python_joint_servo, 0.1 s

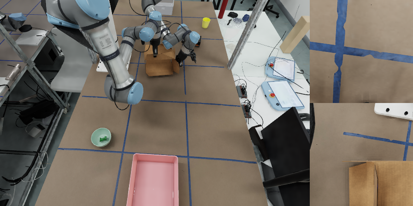R joints 29 -56 116 -107 113 -118, 350 -115 186, -2 5 -100, -14 99 5, 4. L joints -37 -166 -31 -104 -135 -66, 516 -51 20, -37 -5 -93, 15 -99 0, 0. Camera 413 -1115 1010, -4 57 -82, 100 6 0
right.servo_j([0.511, -0.969, 2.032, -1.873, 1.969, -2.061])
right.gripper.move(0.004)
left.servo_j([-0.646, -2.904, -0.538, -1.808, -2.358, -1.153])
left.gripper.move(0.000)

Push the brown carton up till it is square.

right.servo_j([0.507, -0.956, 2.027, -1.892, 1.958, -2.069])
right.gripper.move(0.000)
